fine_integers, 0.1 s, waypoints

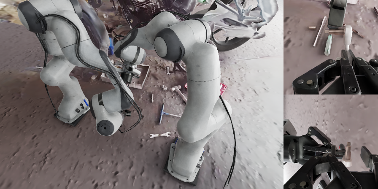R 72 78 152, -82 -11 -57, 54 21 -81, 50. L 31 39 122, 70 25 -66, 34 -94 0, 7. Camera -437 -309 898, 61 29 -74, 43 -90 1
7178,7782,15227,-13985,-18457,8544,5003,3093,3878,12193,-27059,-4681,-12144,723

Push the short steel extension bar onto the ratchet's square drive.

10762,8178,16427,-13410,-19407,8560,5476,3127,3874,12138,-27088,-4728,-12120,0
